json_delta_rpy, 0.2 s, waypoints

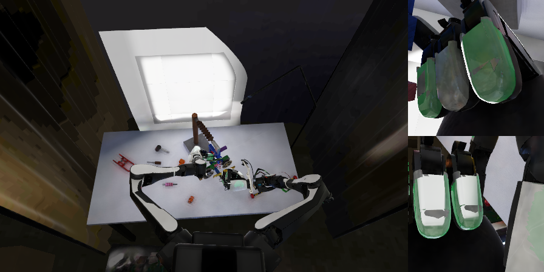R 373 -62 126, 47 39 -79, 51 -85 -11, 18, tips 45 99 72, 49 54 77, 24 79 11, 36 79 -5, 51 78 -21. L 465 23 141, 51 -75 -42, 61 66 -45, 19, tips 23 -97 66, 22 -49 70, 16 -78 7, 32 -76 -5, 50 -74 -17. Camera -192 45 1306, 56 2 -83, 3 -100 0

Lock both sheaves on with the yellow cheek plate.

{"right": {"position": {"x": -1.6, "y": 10.5, "z": 0.2}, "rotation": {"roll": 0.5, "pitch": 0.8, "yaw": -0.4}, "grip": 0.00, "thumb": {"thumb_x": 0.0, "thumb_y": 0.7, "thumb_z": 0.2}, "index": {"index_x": 0.0, "index_y": -0.5, "index_z": 0.2}}, "left": {"position": {"x": -0.5, "y": -0.3, "z": 0.5}, "rotation": {"roll": 0.0, "pitch": 0.0, "yaw": -0.2}, "grip": 0.03, "thumb": {"thumb_x": -0.5, "thumb_y": -0.2, "thumb_z": 0.2}, "index": {"index_x": 0.0, "index_y": -0.3, "index_z": -0.1}}}
